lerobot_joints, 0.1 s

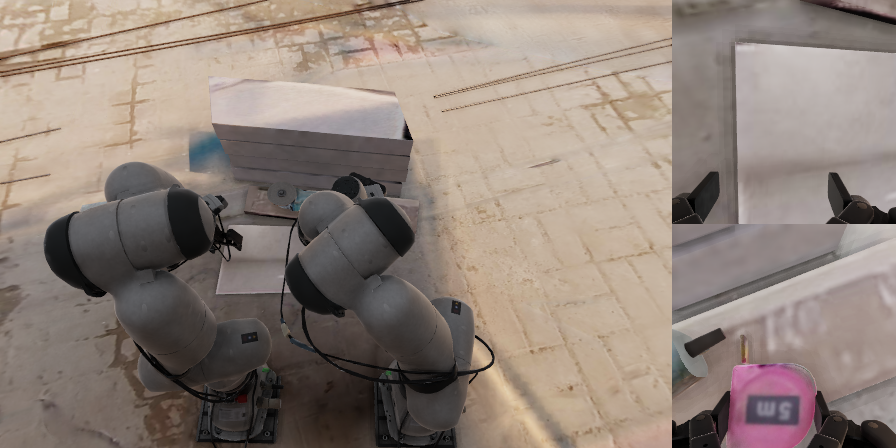R joints 74 32 -45 -142 36 173 27, 501 -95 44, 30 -16 -94, -47 -88 0, 68. L joints 15 6 3 -154 -31 151 46, 370 326 57, 0 -26 -97, 0 -97 26, 89. Camera -140 -28 1172, 48 1 -88, 2 -100 0
{"right_j1.pos": 74.2, "right_j2.pos": 31.7, "right_j3.pos": -45.2, "right_j4.pos": -141.6, "right_j5.pos": 36.4, "right_j6.pos": 172.7, "right_j7.pos": 27.1, "right_grip.pos": 76, "left_j1.pos": 15.1, "left_j2.pos": 5.7, "left_j3.pos": 2.9, "left_j4.pos": -153.7, "left_j5.pos": -30.7, "left_j6.pos": 151.0, "left_j7.pos": 45.6, "left_grip.pos": 100}

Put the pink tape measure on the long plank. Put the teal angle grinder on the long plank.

{"right_j1.pos": 71.5, "right_j2.pos": 32.4, "right_j3.pos": -42.6, "right_j4.pos": -140.5, "right_j5.pos": 37.2, "right_j6.pos": 173.4, "right_j7.pos": 26.3, "right_grip.pos": 31, "left_j1.pos": 15.1, "left_j2.pos": 5.7, "left_j3.pos": 2.9, "left_j4.pos": -153.7, "left_j5.pos": -30.7, "left_j6.pos": 151.0, "left_j7.pos": 45.6, "left_grip.pos": 100}
